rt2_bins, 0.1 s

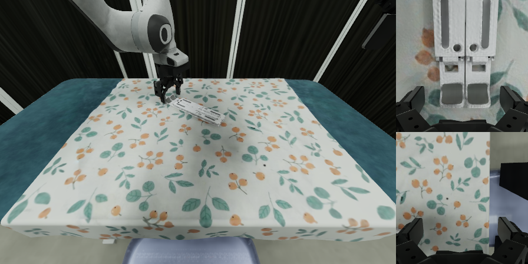R 326 -245 308, -2 1 -100, -100 -1 2, 85. L 690 134 18, -1 0 -100, -84 54 0, 85. Camera 137 -17 361, 70 4 -71, 5 -100 0

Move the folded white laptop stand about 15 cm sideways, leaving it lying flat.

0 128 128 128 128 128 128 0 128 128 128 128 128 127 120
